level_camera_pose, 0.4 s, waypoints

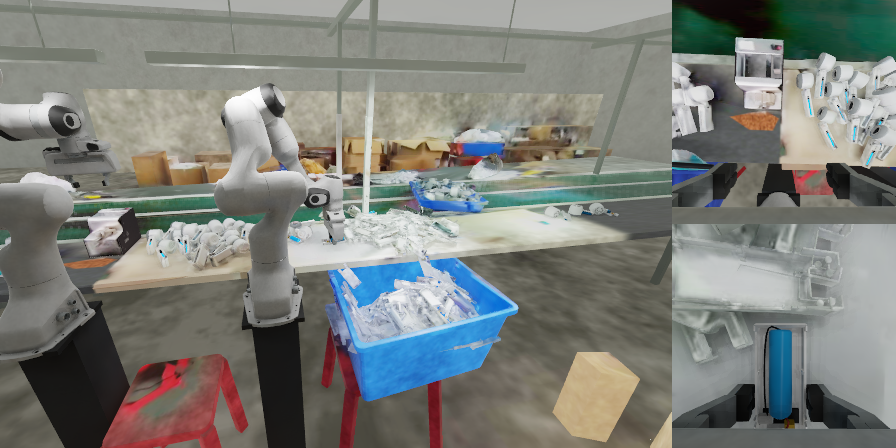R -14 545 1172, 0 100 -1, 27 -1 -96, 41. L -854 244 988, 2 100 2, 97 -2 23, 78. Camera 559, 0 37 93, 100 0 0
R496636543500600499527499404041 L286561497502600502597498523078

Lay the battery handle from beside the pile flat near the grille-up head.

R488632536500600499527499404036
